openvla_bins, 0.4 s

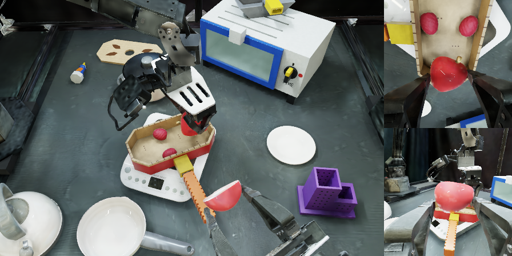R 47 100 429, -55 -77 32, 83 -47 28, 51. L -1 -16 616, 8 61 79, -50 -66 56, 49. Camera 559, -2 -63 -77

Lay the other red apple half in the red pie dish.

128 128 128 128 128 128 160 126 137 140 129 126 115 157
